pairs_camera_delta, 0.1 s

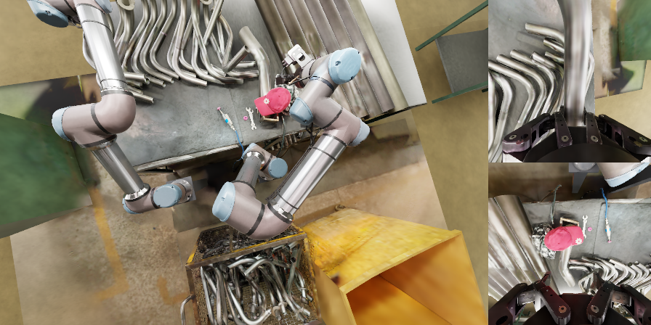R 193 -362 631, -19 -41 89, -97 20 -11, 87. L -748 -665 702, -29 -16 95, -96 6 -28, 39. Camera 992, 11 -8 -99

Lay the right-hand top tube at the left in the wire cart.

L: position x=-113 y=+88 z=-45 rotation rx=+3.5 ry=-0.8 rz=-15.2 grip=-39
